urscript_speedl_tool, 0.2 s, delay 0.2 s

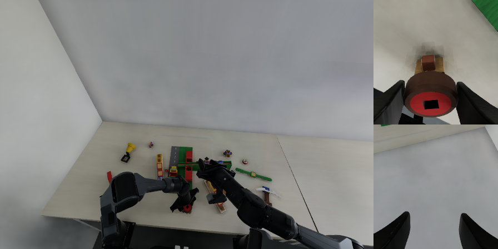R 95 524 294, -42 38 82, -86 -45 -23, 50. L 29 861 229, 15 97 -21, 81 0 58, 51. Camera 906, 2 72 69, 100 -3 0

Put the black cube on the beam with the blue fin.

speedl(in_tool([0.013, -0.042, 0.004, 0.13, 0.17, 0.39]), a=5) # right
rq_move(127) # right
speedl(in_tool([-0.032, 0.013, -0.141, -0.32, -0.02, 0.06]), a=5) # left
rq_move(229) # left
